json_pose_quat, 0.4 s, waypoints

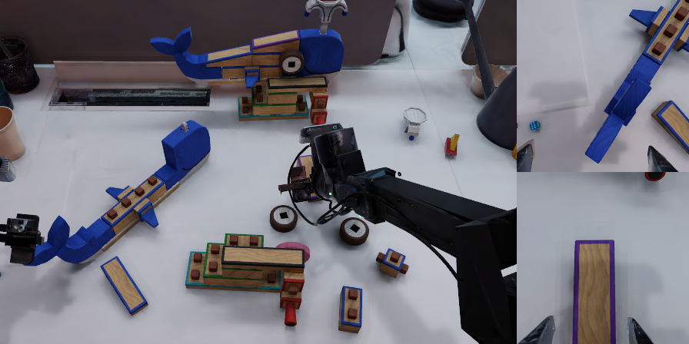R 547 -109 45, 69 15 -71, 21 -98 0, 46. L 338 347 167, 57 -4 -82, -7 -100 0, 72. Camera 6 2 707, 64 0 -77, 1 -100 1
{"right": {"position": [0.547, -0.109, 0.045], "rotation": [0.042, -0.919, -0.095, -0.379], "gripper": 0.046}, "left": {"position": [0.338, 0.347, 0.167], "rotation": [0.010, 0.953, -0.035, 0.302], "gripper": 0.072}}

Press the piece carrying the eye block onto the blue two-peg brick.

{"right": {"position": [0.549, -0.109, 0.047], "rotation": [0.039, -0.919, -0.095, -0.381]}, "left": {"position": [0.338, 0.348, 0.167], "rotation": [0.010, 0.953, -0.035, 0.301]}}
